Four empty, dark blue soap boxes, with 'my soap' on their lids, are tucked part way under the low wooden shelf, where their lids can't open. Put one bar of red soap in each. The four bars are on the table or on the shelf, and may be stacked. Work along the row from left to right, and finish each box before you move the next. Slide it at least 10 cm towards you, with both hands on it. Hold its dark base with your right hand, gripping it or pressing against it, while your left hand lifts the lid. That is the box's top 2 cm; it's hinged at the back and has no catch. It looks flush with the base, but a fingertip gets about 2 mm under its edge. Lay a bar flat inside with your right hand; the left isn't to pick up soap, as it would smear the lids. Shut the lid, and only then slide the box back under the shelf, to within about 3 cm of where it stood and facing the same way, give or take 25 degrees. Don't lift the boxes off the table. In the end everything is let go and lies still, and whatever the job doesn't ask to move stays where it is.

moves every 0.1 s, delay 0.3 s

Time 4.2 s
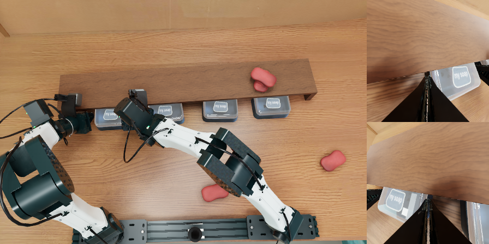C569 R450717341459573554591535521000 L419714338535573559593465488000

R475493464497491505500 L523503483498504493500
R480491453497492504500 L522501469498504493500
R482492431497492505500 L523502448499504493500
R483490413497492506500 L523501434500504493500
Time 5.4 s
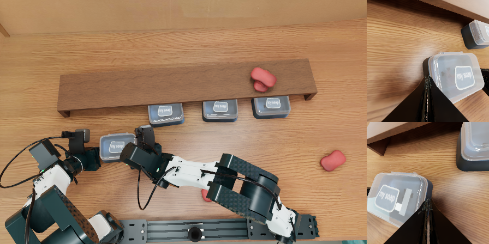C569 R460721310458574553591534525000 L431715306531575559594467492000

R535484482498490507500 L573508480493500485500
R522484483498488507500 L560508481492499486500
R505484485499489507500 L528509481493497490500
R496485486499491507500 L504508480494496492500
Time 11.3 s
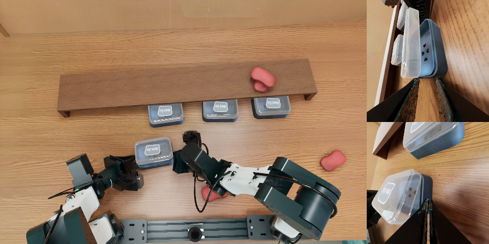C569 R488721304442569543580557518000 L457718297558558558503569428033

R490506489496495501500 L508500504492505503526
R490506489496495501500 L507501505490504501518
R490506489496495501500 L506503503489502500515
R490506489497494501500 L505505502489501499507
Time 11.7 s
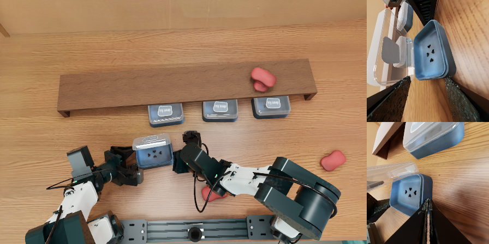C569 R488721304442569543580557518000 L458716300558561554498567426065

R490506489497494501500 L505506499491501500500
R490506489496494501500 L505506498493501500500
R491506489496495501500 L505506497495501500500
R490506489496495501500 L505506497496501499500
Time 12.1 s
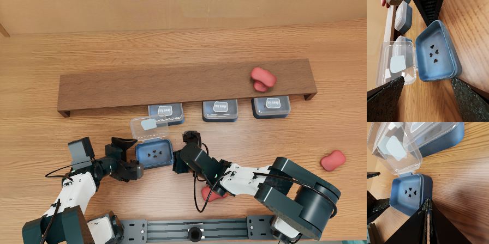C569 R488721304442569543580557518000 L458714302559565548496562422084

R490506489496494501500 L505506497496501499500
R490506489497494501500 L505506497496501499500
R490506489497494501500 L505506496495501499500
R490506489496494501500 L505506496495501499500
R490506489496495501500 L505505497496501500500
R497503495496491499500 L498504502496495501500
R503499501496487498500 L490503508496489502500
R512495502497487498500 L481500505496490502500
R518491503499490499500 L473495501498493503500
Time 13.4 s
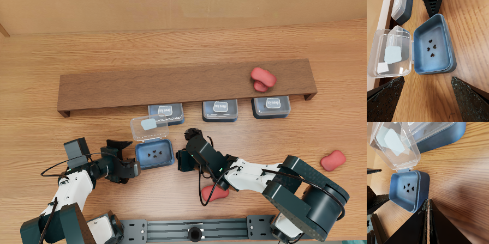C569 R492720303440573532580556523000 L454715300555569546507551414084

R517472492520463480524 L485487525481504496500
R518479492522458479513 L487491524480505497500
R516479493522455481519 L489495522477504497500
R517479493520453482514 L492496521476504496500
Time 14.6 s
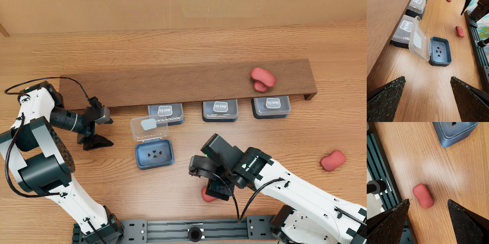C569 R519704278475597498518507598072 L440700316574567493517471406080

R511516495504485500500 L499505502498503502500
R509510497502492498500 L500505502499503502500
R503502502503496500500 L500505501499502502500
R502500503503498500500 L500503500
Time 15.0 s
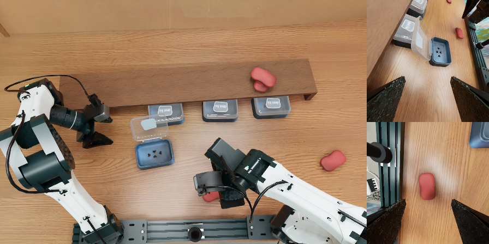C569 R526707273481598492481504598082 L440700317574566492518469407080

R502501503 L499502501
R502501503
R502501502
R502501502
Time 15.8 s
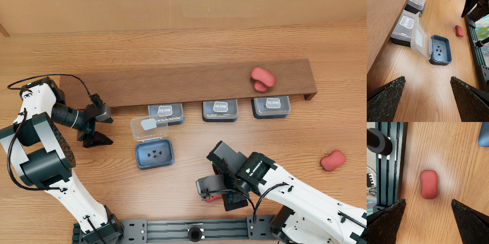C569 R527708273482598493476502597082 L440701317573568489517468407080

R497510498500499500500
R494520497500497500500
R494529495498498499500
R496535493497499497500
R497533493497500497500
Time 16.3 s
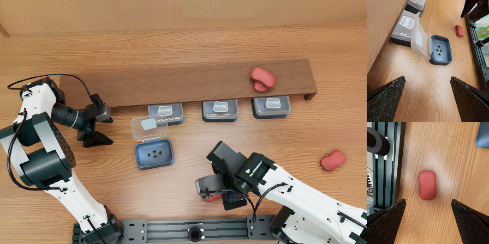C569 R526710274481598495475500597082 L440701317573568490517468407080

R497528493497501497500
R498520495498501498495
R499515496498502498495
R500509497498502498492
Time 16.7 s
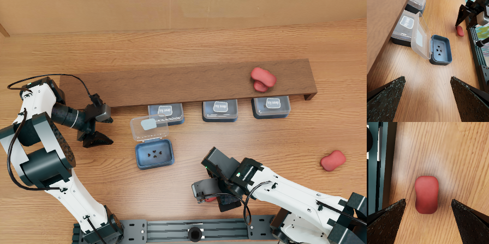C569 R524720273481598495472500596082 L440701317573568490517468407080

R501506497498501498492
R501504497498501498492
R500503497498501498492
R500503497498501498492
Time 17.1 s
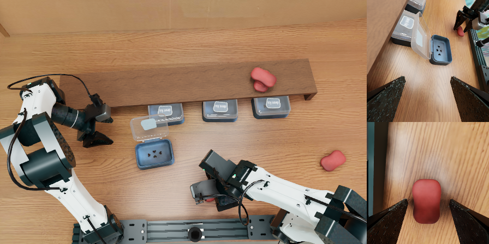C569 R523724273481598495473500596073 L440701317573568490517468407080

R500503497498501499492
R500501499499501499492
R499500499499501500492
R499500499499500500492
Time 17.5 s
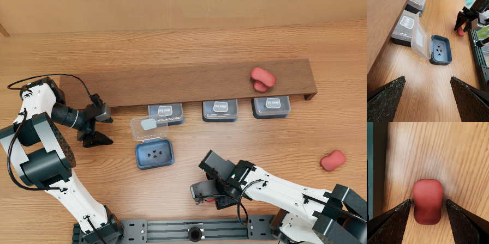C569 R523724272482598494473501596061 L440701317573568490517468407080

R499500500500500500492
R499499500500500500492
R499499500500500500495
R499499500500500500495
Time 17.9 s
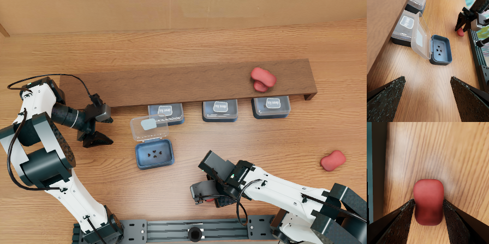C569 R524725272483598493474502596050 L440701317573568490517468407080

R499488500500500500506
R499477500
R496463503
R489451508504500505500
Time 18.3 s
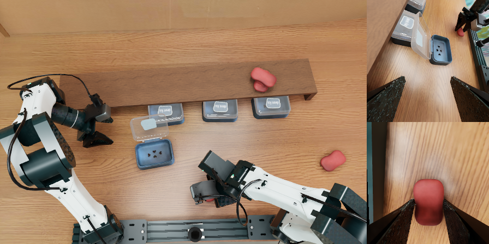C569 R524725272483598493474502596050 L440701317573568490517468407080

R488462509504500506500
R490477508504500506500
R494489505502500504500
R496491504502500503500
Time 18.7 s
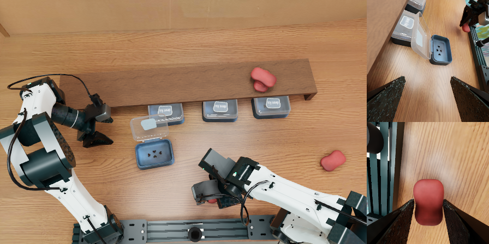C569 R525716271486599491474505596050 L440701317573568490517468407080

R495491504502500503500
R496491504502500503500
R495492504502500503500
R497494503
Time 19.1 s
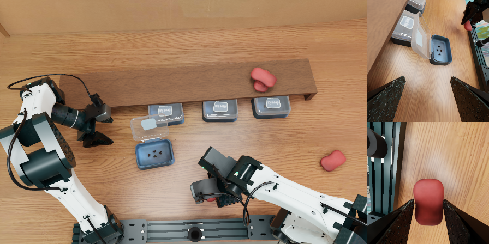C569 R524714271485598492474504596050 L440701317573568490517468407080

R498497502
hold
hold
hold
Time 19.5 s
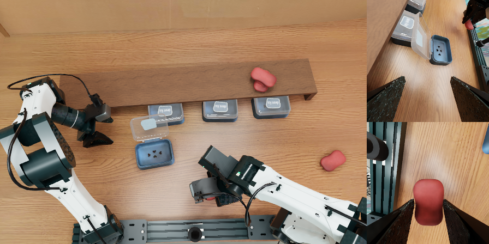C569 R523712272482598494474501596050 L440701317573568490517468407080

hold
R489499507
R477497514
R460496525499502499500
R449496531499503499500
R442495535499503499500
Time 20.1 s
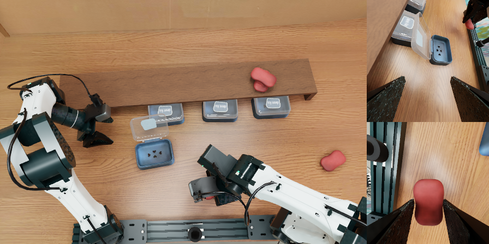C569 R521711273482598494474501596050 L440701317573568490517468407080

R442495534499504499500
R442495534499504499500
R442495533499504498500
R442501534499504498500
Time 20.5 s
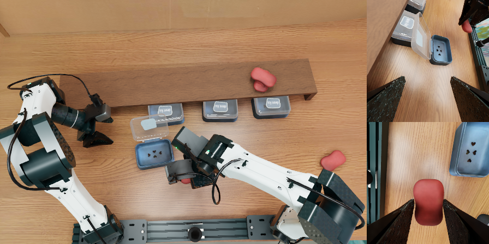C569 R503707285481598495476501597050 L440701317573568490517468407080

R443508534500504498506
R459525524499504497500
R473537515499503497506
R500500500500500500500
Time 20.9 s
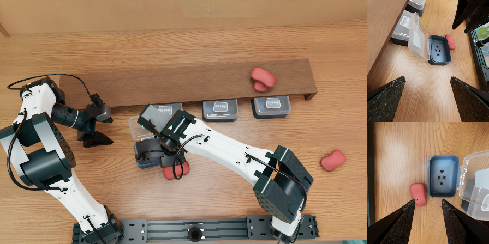C569 R482703299479598495479500598045 L440701317573568490517468407080

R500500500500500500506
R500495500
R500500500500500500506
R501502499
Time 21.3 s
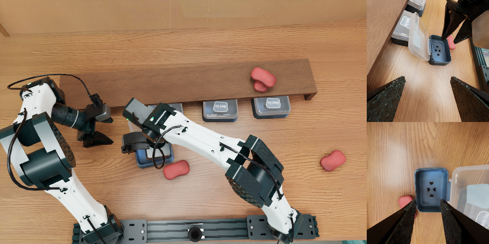C569 R474708303480598495481501598040 L440701317573568490517468407080

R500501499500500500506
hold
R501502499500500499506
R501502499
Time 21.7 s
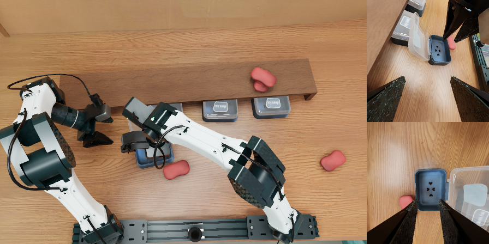C569 R473707304479598495481501598035 L440701317573568490517468407080

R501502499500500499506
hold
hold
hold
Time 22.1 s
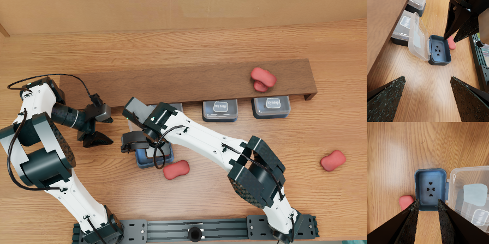C569 R473707304479598495481501598030 L440701317573568490517468407080

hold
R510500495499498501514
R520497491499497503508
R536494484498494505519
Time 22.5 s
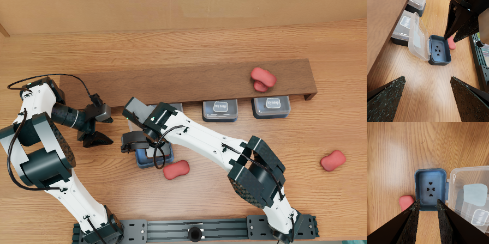C569 R473707304479598495481501598028 L440701317573568490517468407080

R543488482498492509515
R549492483497491510519
R549501482496491510512
R541513482496491508509
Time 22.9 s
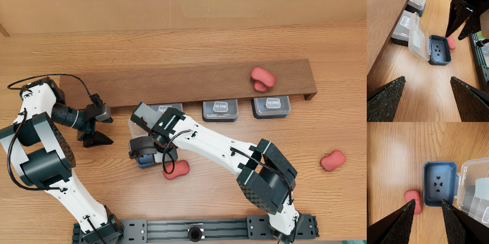C569 R481707299479597493478502597049 L440701317573568490517468407080

R533520483497492507500
R519515489498494505500
R510507493498496503500
R503501498499497503500
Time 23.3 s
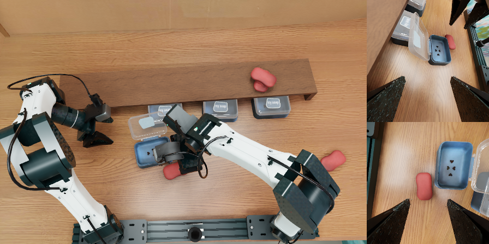C569 R496707294471595489471502596067 L440701317573568490517468407080

R503500499499499503500
R503501500
R503501500
R503501499
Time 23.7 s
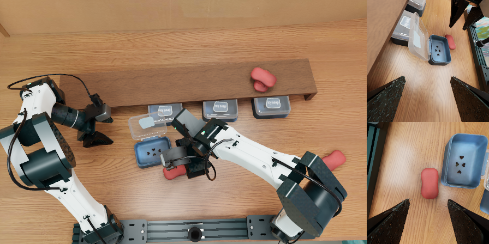C569 R499710292470594486467503594068 L440701317573568490517468407080

hold
hold
hold
hold
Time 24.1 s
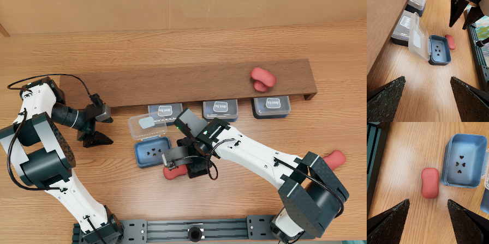C569 R500710292468594486467503594068 L440701317573568490517468407080

hold
R498508499
R495517498
R493527495
R491535491498501497500
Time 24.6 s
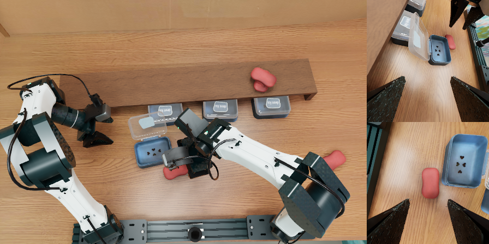C569 R499710292467593486467503594068 L440701317573568490517468407080

R492539489496501495500
R493537488496501495500
R495529491497501495500
R497523492497501495500
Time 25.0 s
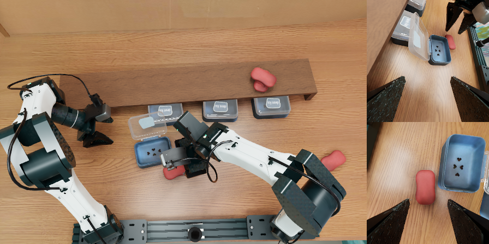C569 R496716293464593489467498594068 L440701317573568490517468407080

R499517493497501495495
R500514494498501496495
R500512495498500496492
R501511494498500496492
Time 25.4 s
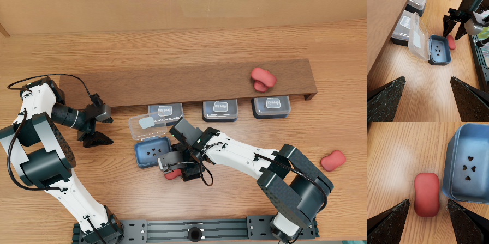C569 R494722291464593488467500595067 L440701317573568490517468407080

R501511494498500496492
R501511494498500496492
R501509496499500496492
R501505498500501497492
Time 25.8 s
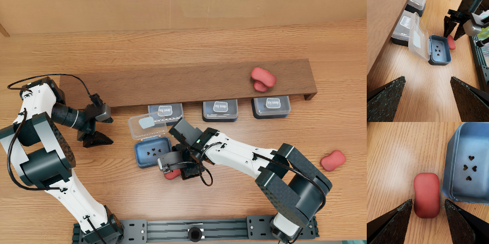C569 R494722291464593487468500595056 L440701317573568490517468407080

R501504499500501498492
R501504499500500498495
R501504499500500498495
R501493499500500498506
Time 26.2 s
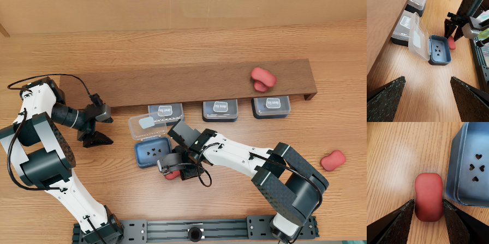C569 R494724290466593486468502595050 L440701317573568490517468407080

R501482499
R499467501
R495453506503500502500
R489455511505500506500
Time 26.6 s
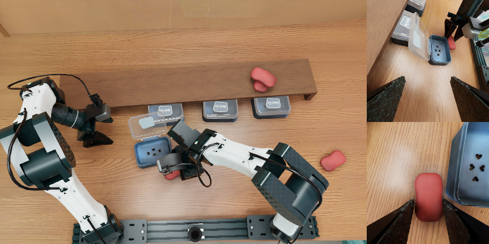C569 R495724290467593485468504595050 L440701317573568490517468407080

R485462513507500509500
R489474509505500507500
R492480506503500505500
R492480506503500505500
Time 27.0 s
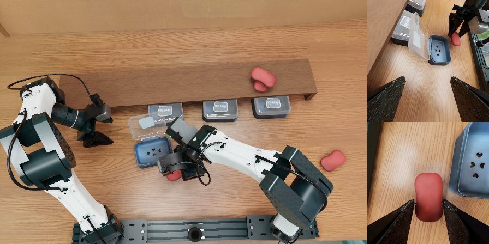C569 R496717289472595483468507595050 L440701317573568490517468407080

R491480507504500506500
R492482506504500506500
R495488503502499504500
R498495501
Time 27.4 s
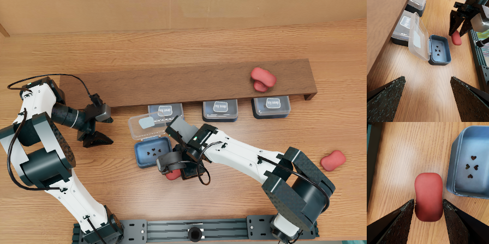C569 R496716289471594484468506595050 L440701317573568490517468407080

R499499500
hold
hold
R488496510499501500500
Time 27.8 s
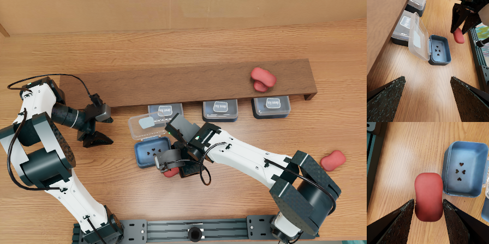C569 R494712290468594487468502595050 L440701317573568490517468407080

R476493519500503500500
R458489534500507500500
R451491540498511498500
R460513533498509497500
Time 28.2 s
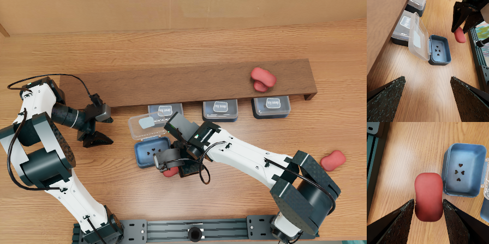C569 R492709292467593487468502595050 L440701317573568490517468407080

R472533523499507497500
R490537509498504495500
R497528503498503495500
R498514502500502497500
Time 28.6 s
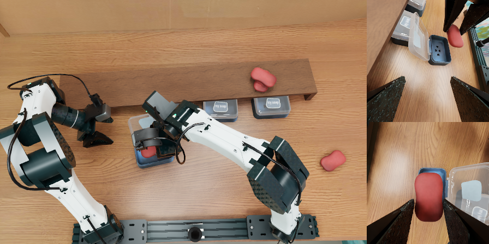C569 R477705304463593490475500597050 L440701317573568490517468407080

R498509502
R498510502
R498510502
R499510501
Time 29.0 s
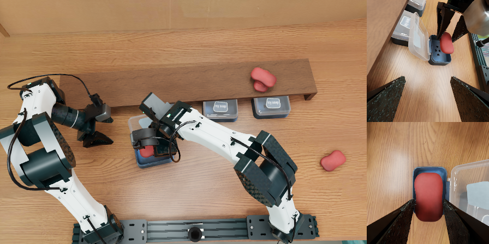C569 R476711305466593489477503597050 L440701317573568490517468407080

R501508501
R501505501
R500502500
hold
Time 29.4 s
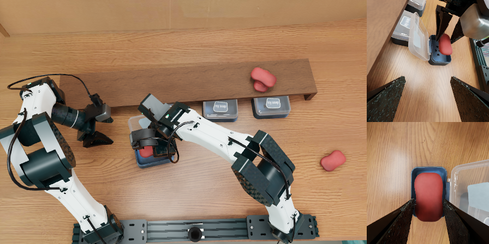C569 R475712306467594490478503597050 L440701317573568490517468407080

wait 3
R501507499500501500500
R502512499500502500500
R505520497
R509528493497502497500
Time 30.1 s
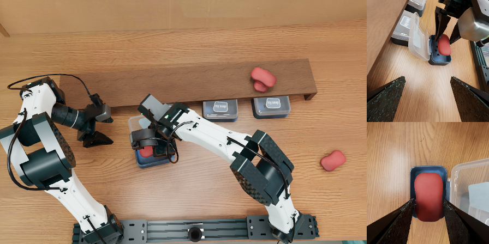C569 R475713306467594491478502598050 L440701317573568490517468407080

R510530492497501497500
R510528492497501496500
R510520492497500496500
R512520491496500495500
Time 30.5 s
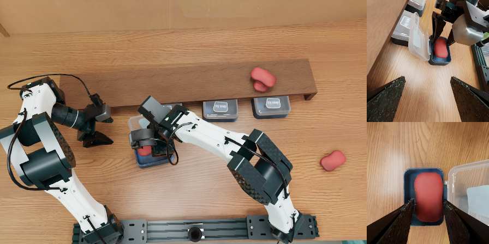C569 R473716307464593493480499598050 L440701317573568490517468407080

R512520491496500495500
R512520491496500495500
R512520491496500495500
R512520491496500495500
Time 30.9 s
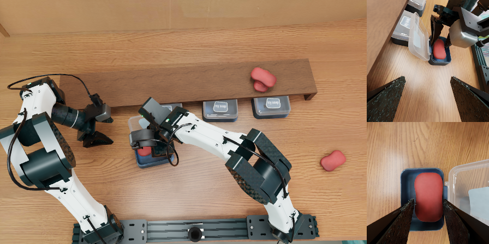C569 R473718308463593494480498598050 L440701317573568490517468407080

R512519491496500495500
R512519491496500495500
R513509490496499495500
R514499490496499495500
R513496490496499495500
R512494491497499496500
R509494494498499498500
R503492498
R503492498
R503492498
R503492498
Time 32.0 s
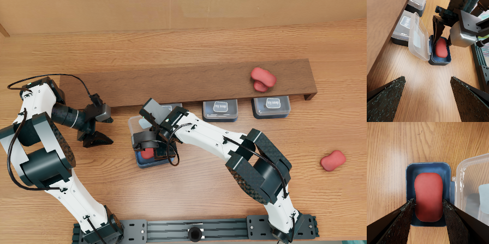C569 R475718306467594490480503598050 L440701317573568490517468407080

R503492498
R503493498
R502492499
R501492500
R500492501
R500495500
hold
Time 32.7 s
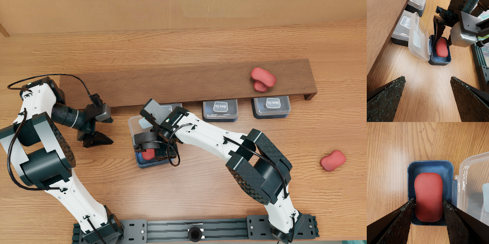C569 R476718305468594490479504598050 L440701317573568490517468407080

hold
hold
hold
hold
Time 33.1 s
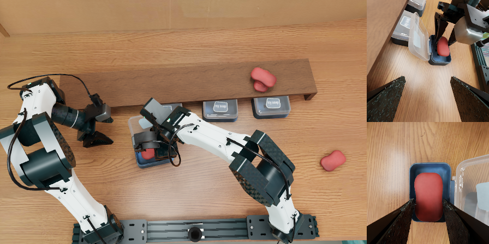C569 R476716305467594490479502598050 L440701317573568490517468407080

R500507500
R501513500
R500518500
R499520501
R499517501
R500514501
R500513500
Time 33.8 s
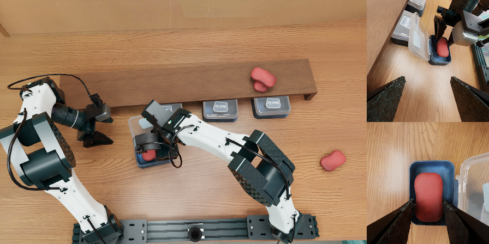C569 R476718304466594490479502598050 L440701317573568490517468407080

R500513500
R500513500
R500512501
R500512500
R501510499
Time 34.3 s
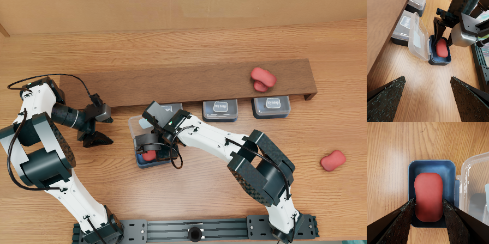C569 R476719304465593491479501598050 L440701317573568490517468407080

R500505500
R500504500
R500504500
R499502501500500499514
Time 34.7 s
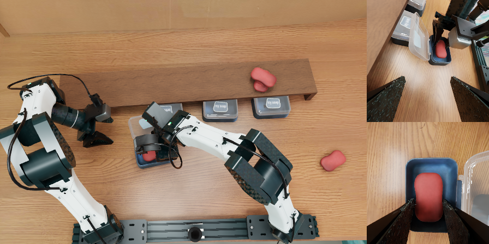C569 R476721304466594490479502598050 L440701317573568490517468407080

R499500502500500499507
R496491503
R493483505
R502464509501503501500
R512449512502506502500
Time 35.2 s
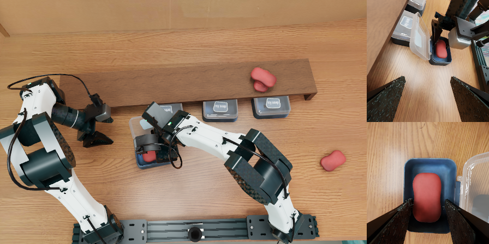C569 R476721304466594490479502598057 L440701317573568490517468407080

R519451509502522505495
R520454512505538510495
R523470506503549511492
R529487501498555509492
